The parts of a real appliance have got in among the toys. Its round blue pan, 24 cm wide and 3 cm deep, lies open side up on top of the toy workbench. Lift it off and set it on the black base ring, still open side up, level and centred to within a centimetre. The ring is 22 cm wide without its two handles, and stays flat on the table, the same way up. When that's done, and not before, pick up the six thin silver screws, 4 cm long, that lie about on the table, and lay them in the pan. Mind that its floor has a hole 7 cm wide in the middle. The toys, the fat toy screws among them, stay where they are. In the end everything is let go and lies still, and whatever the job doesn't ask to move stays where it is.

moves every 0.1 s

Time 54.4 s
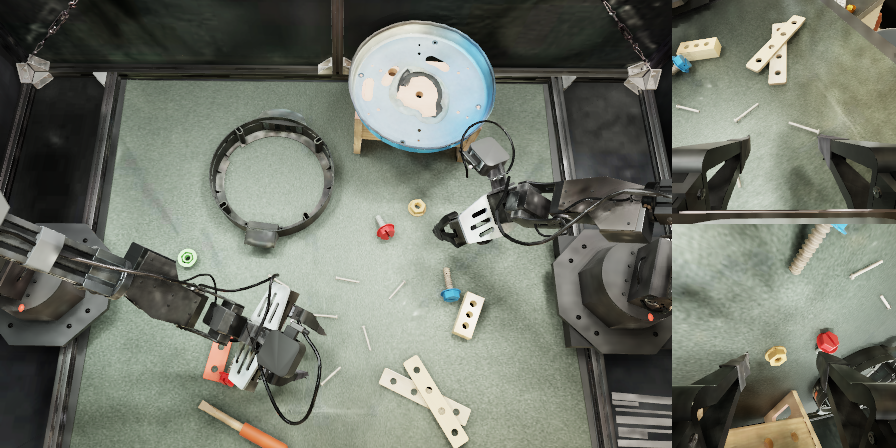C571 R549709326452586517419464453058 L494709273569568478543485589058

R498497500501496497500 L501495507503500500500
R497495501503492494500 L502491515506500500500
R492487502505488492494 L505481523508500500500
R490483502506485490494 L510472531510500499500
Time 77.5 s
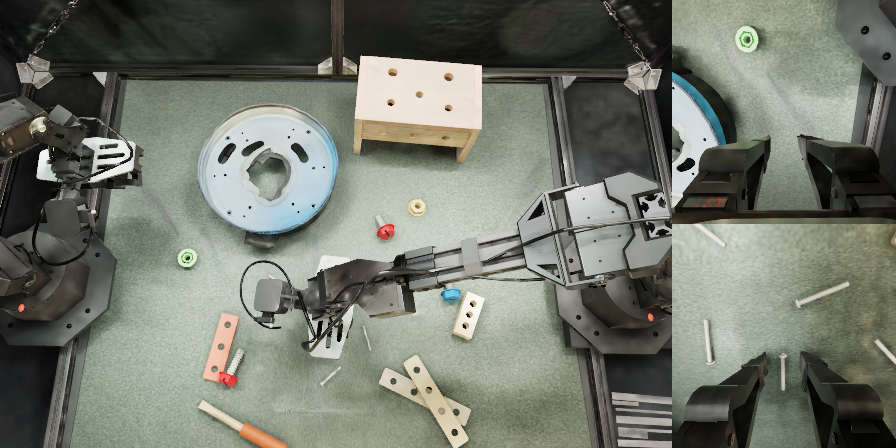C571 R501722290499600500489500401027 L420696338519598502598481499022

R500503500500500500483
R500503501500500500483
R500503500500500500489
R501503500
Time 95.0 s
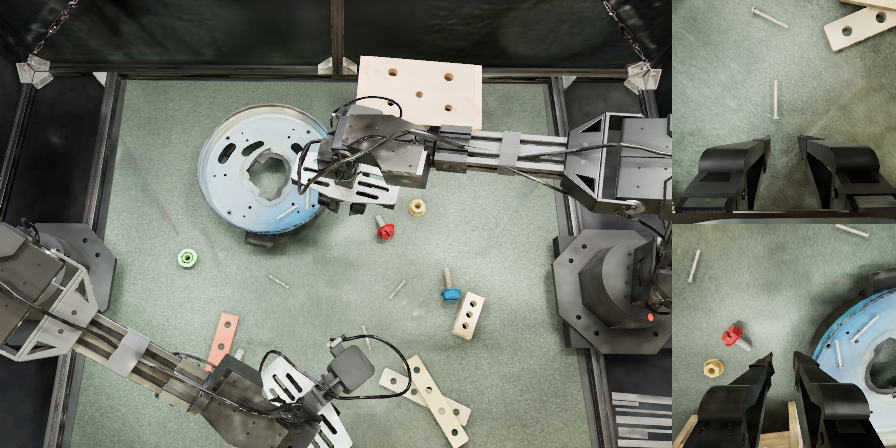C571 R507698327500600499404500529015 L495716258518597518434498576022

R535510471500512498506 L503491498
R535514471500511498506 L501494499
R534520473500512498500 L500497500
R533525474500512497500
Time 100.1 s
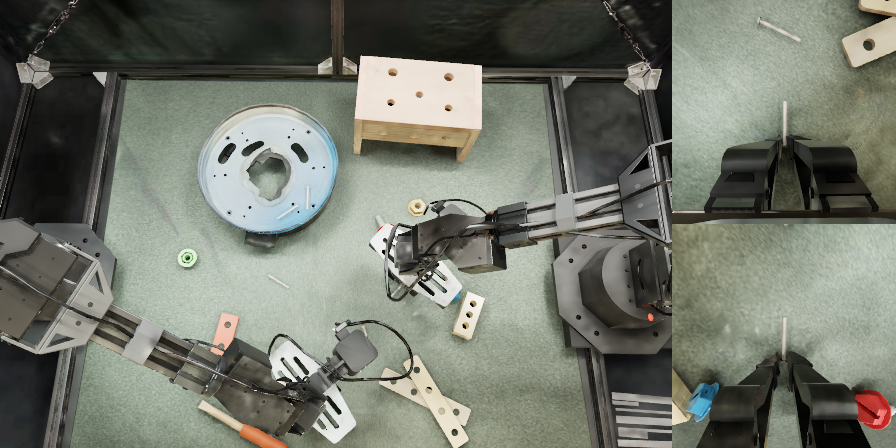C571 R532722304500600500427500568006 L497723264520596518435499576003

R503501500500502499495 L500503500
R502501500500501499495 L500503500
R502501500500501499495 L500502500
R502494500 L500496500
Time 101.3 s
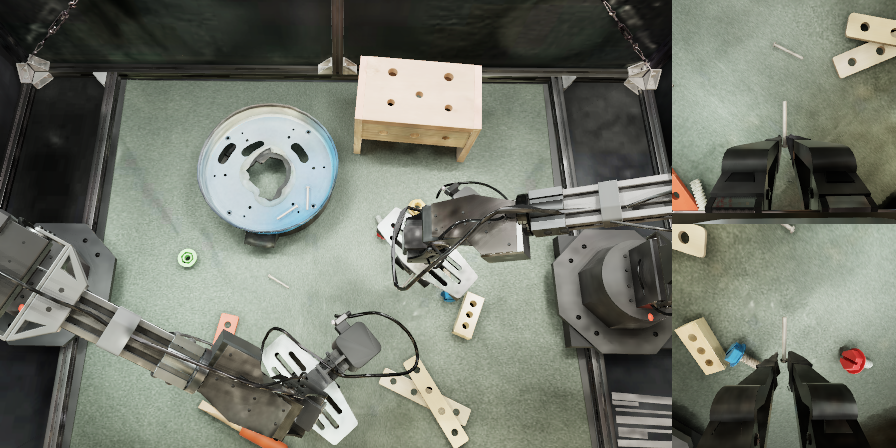C571 R534704304504600500428503569005 L496707265517597520434496575002

R492483500500500503495 L505477497499501497498
R493490500500500503495 L505484497499501497498
R493491500500499503495 L504486497499500497498
R493491500500499503495 L504487497499500497498
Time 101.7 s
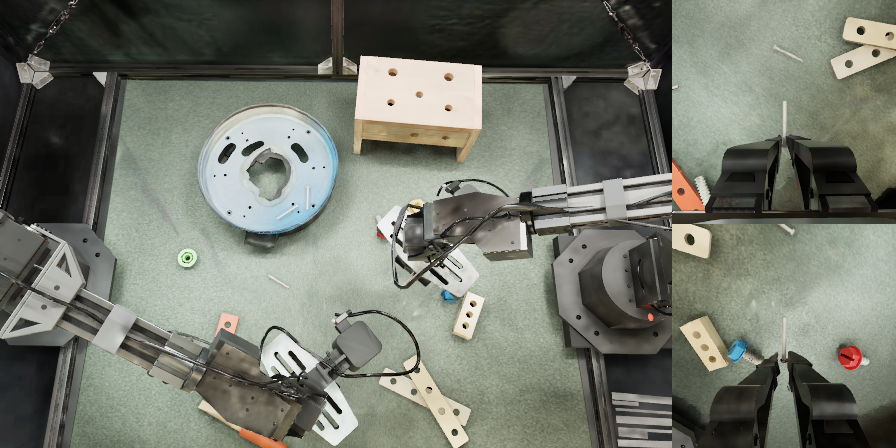C571 R534702304504600500428503569005 L496705265517597520434496575002

R493492500500500503495 L505487497499501497498
R495494500 L504490497499501497498
R497496500 L502494498
R498498500 L501497498
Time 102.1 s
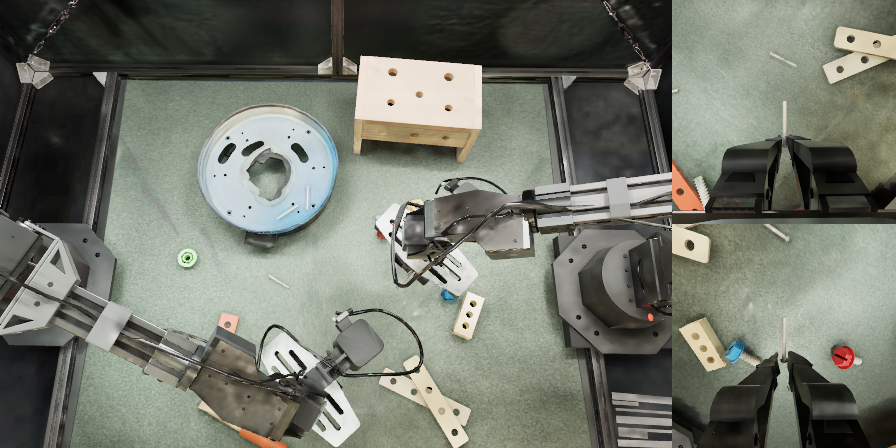C571 R533701304502600500427501569005 L497702264519596519434499575002

hold
hold
hold
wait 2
L496500509500507500498
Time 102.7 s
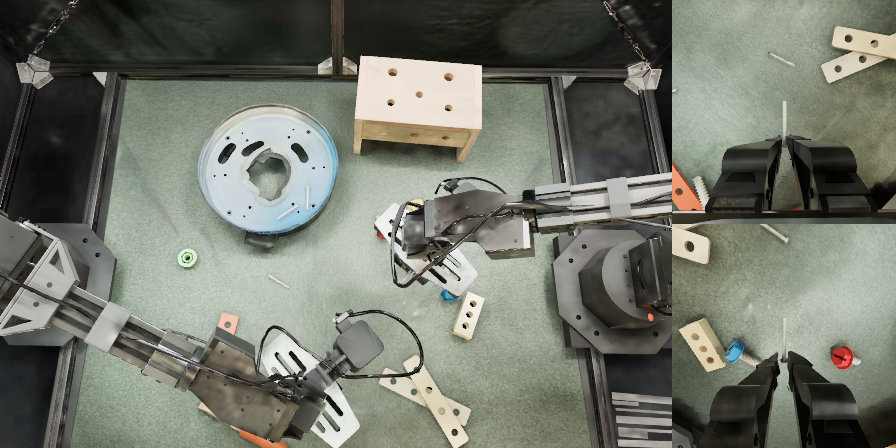C571 R532701304502600500427501569005 L497702264520596518436499577002

L491500518500514500498
L486501531500517501498
L483502539500517501498
L482504543500516501498
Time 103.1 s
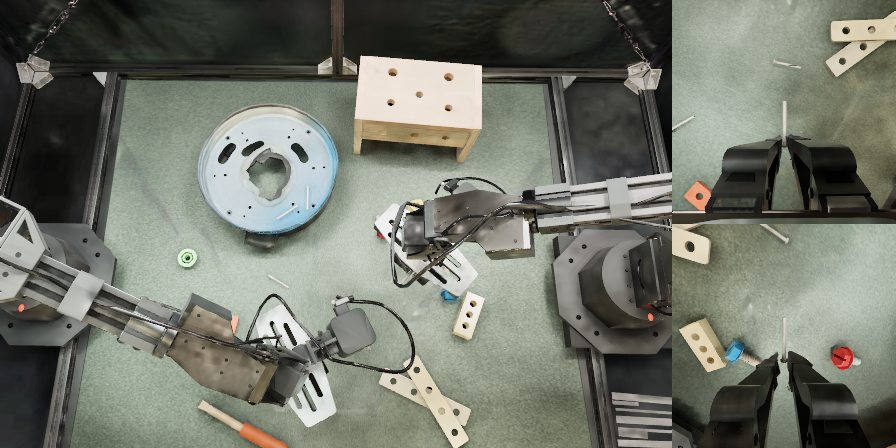C571 R532701304502600500427501569005 L493700272525596513456499590002

L481504542500516501498
L480505540500517502498
L479505541499517502498
L479506541499516502498
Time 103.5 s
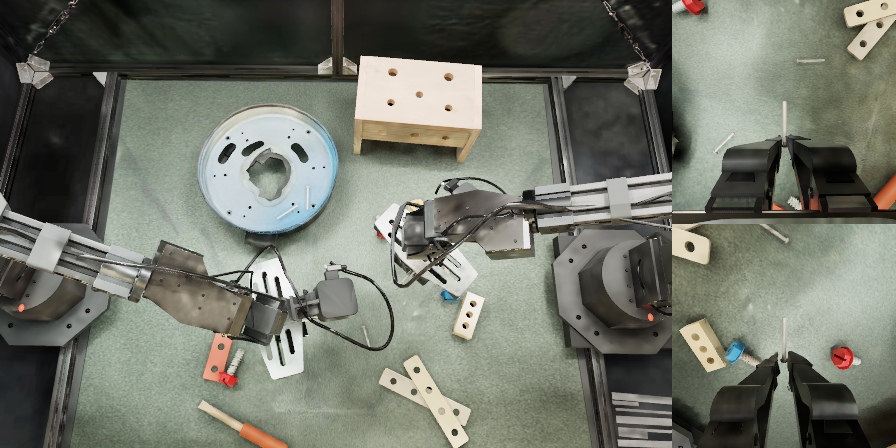C571 R532701304502600500427501569005 L488699286527596507480499598002

L479506541499516502498
L479507539499516502498
L479507538499516502498
L479507538499516502498
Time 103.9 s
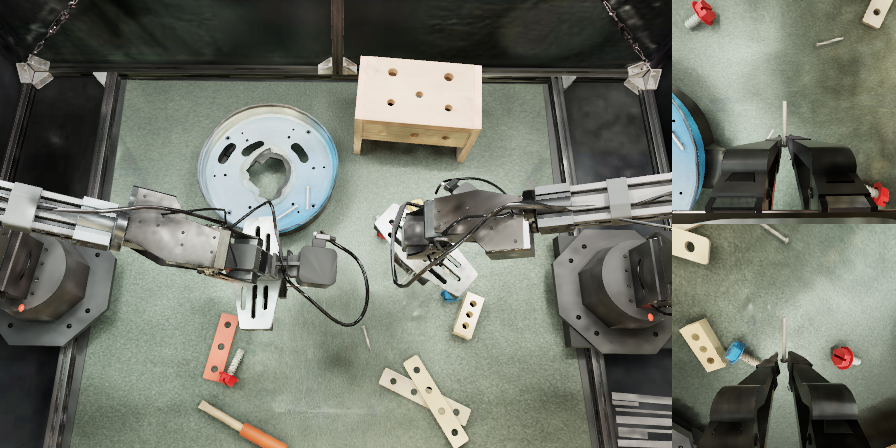C571 R532701304502600500428501569005 L482698299528596500505498600002

L479507538499515502498
L478508538498515503498
L478508538498515503498
L477508537498515503498
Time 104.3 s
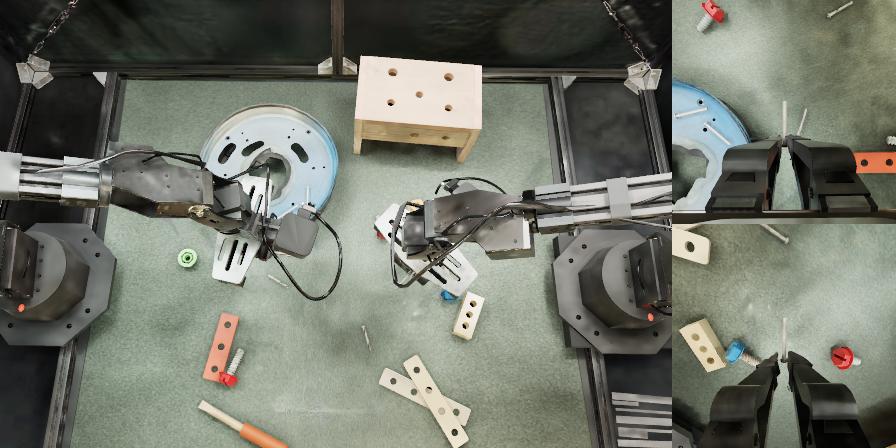C571 R532701304502600500428501569005 L476698313528596495529497596002

L477508536498515503498
L477508535497516503498
L477509535497516503498
L479516532497515503498
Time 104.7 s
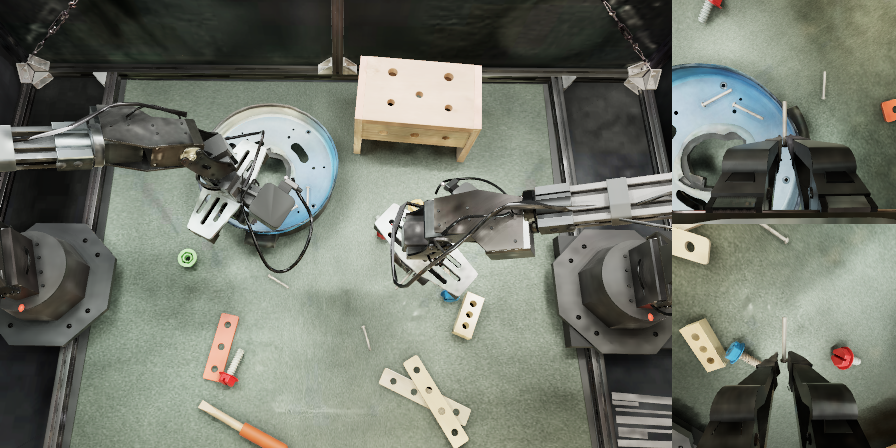C571 R532701304502600500428501569005 L470698326525596489551496586002

L481523528497515503498
L487531517496511504498
L490534508496507504498
R494500507500498500495 L493530500496502503498
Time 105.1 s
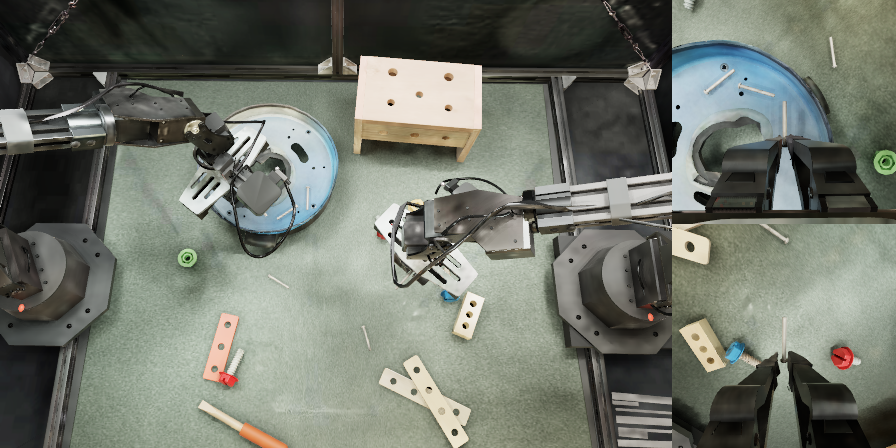C571 R532701304501600500427501569005 L467704333523596486564496577002

R487500514500495500495 L494526498496500503498
R480500523500495500495 L494522497496498504498
R476499530500495500495 L494519498497497504498
R474499532500495500495 L494516497497498503514
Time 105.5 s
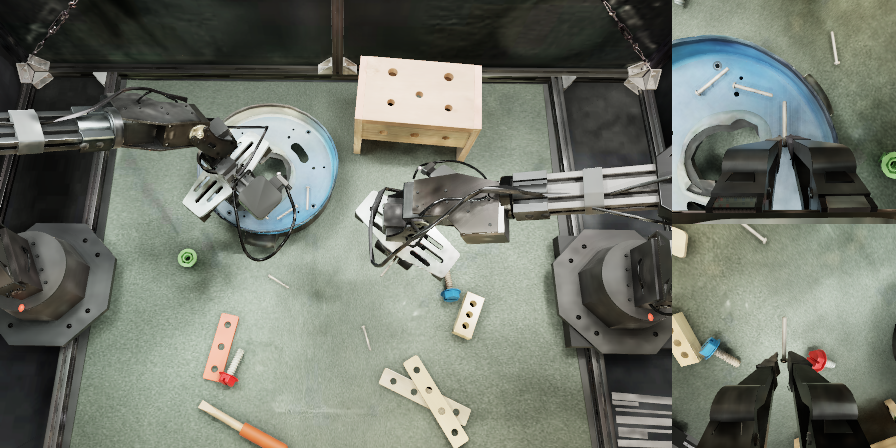C571 R525700311501600500422501563005 L467707333523596486565496576003

R474499533500495500495 L493514497497498503507
R474499533500495500495 L493513497496498504511
R474499532500495500495 L494511497496498504506
R474498533500495500495 L494501497496498503505
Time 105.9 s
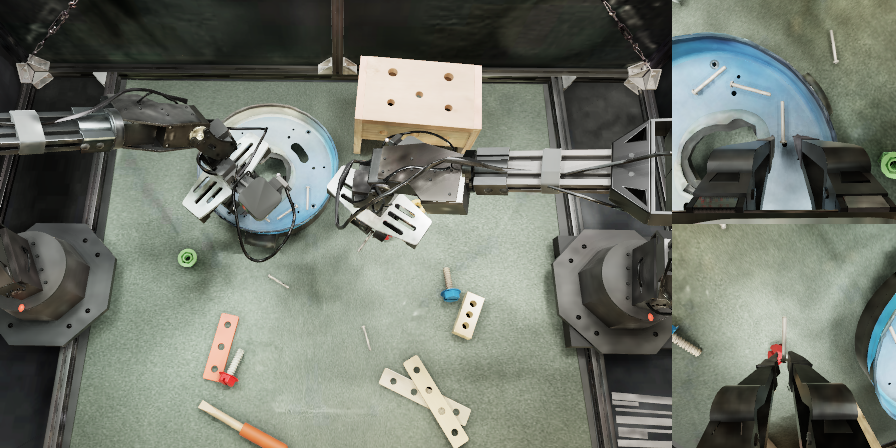C571 R516700321501600500418501557005 L466708332522596485565497576015

R474498533500495500495 L495490498497498503500
R474498533500495500495 L491479498497497502500
R473497533500495500495 L488472498498497501500
R473496533500495500495 L478478496498498501500
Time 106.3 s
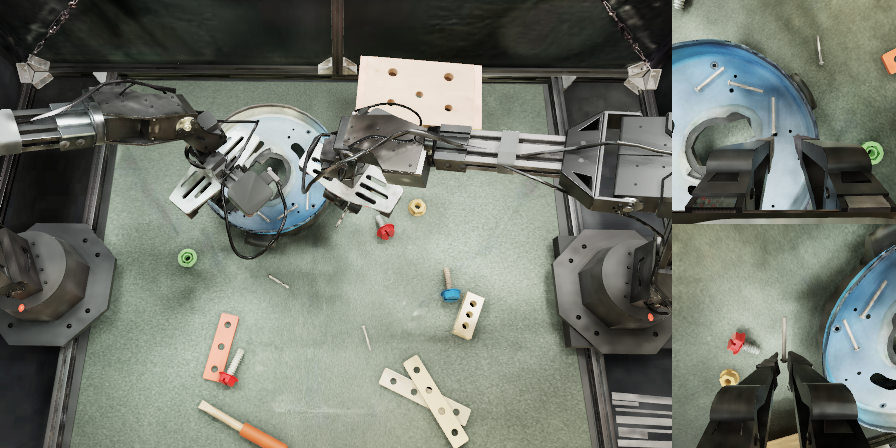C571 R506700331502600500414502550005 L463699331522596485565498576015

R474496533500495501495 L470485495498498501500
R474497533500495501495 L462497493497497502500
R474497533500495501495 L458504490497498503500
R477504530500495501495 L457508489497498503500
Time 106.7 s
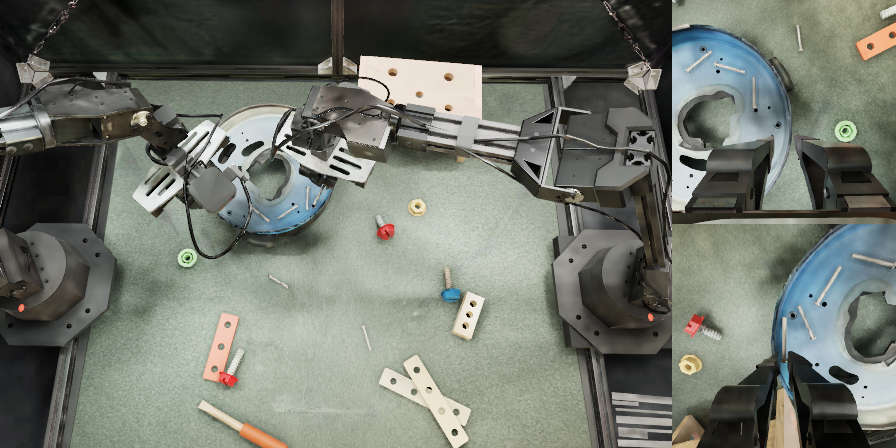C571 R497701342502600500410502544005 L452694330523596486565496576015

R480513526500495501495 L457509489497498503500
R487517518500497501495 L457510489496498503500
R493516512500498501495 L457510489496498503500
R496511507 L457510488496498503500
